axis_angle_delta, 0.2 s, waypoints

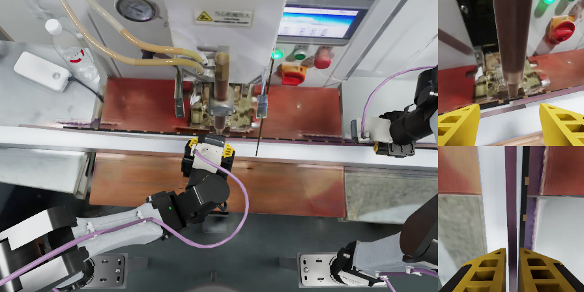R 284 -392 96, 2 13 -99, 100 -4 1, 7. L 280 -2 106, 91 -23 -35, -25 -97 -2, 55. Camera 37 -8 877, 30 -1 -95, 0 -100 1

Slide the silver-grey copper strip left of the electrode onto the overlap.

right position: -0.5 0.4 -0.9; rotation: 0.31 0.83 -0.46 0.5; gripper: 0.5
left gripper: 5.6
